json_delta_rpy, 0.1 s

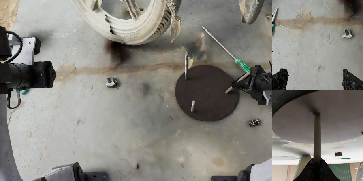R 337 -271 93, 25 63 -74, -91 40 4, 9. L 275 328 304, 47 1 -88, 3 -100 0, 67. Camera -2 6 854, 38 9 -92, 3 -100 -8

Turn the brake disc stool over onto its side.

{"right": {"position": {"x": -1.8, "y": 9.7, "z": 11.2}, "rotation": {"roll": -3.9, "pitch": -1.1, "yaw": 0.5}, "grip": 0.00}}
